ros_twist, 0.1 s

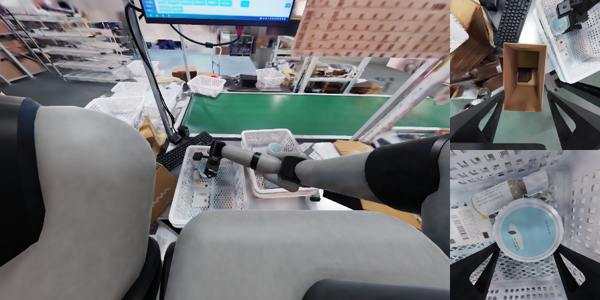R 476 130 72, 3 23 -97, 99 -17 -1, 89. L 310 438 348, 30 -15 -94, -44 -90 1, 77. Base. Camera 64 62 677, 69 -1 -73, 0 -100 2

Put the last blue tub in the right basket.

right_twist: {linear: {x: 0.002, y: 0.005, z: 0.003}, angular: {x: 0.00, y: 0.00, z: 0.00}}
right_gripper: {position: 0.090}
left_twist: {linear: {x: 0.000, y: 0.000, z: 0.000}, angular: {x: 0.00, y: 0.00, z: 0.00}}
left_gripper: {position: 0.078}
cmd_vel: {linear: {x: 0.000, y: 0.000}, angular: {z: 0.00}}
